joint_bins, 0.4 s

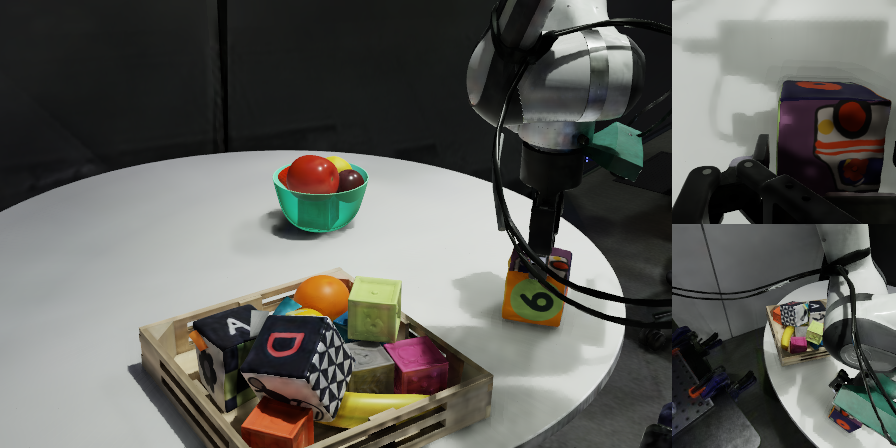R joints -30 36 -15 -118 18 151 -67, 405 -417 73, -1 0 -100, -17 99 0, 88. Camera 174 580 579, 43 -80 -41, -88 -47 0

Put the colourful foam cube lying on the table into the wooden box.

127 132 130 129 129 131 127 255
